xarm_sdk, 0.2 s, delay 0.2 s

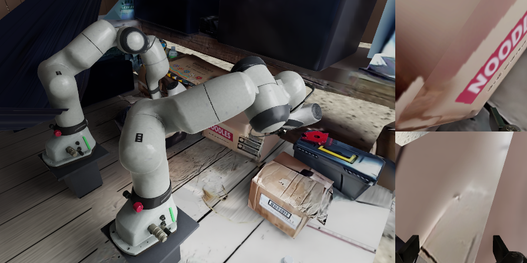R 747 -267 217, 27 70 -66, 31 -71 -63, 88. L 680 110 135, 57 -11 -82, -68 -63 -39, 88. Camera -296 -744 921, 61 56 -56, 68 -74 0
right.set_servo_cartesian([747.2, -267.0, 216.5, -136.0, -24.5, 2.2])
right.set_gripper_position(850)
left.set_servo_cartesian([680.4, 109.7, 134.8, -154.7, -25.4, -58.7])
left.set_gripper_position(850)

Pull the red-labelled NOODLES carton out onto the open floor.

right.set_servo_cartesian([731.3, -240.0, 222.3, -135.0, -23.5, 3.6])
left.set_servo_cartesian([664.6, 80.3, 143.1, -156.2, -25.4, -61.1])
left.set_gripper_position(848)
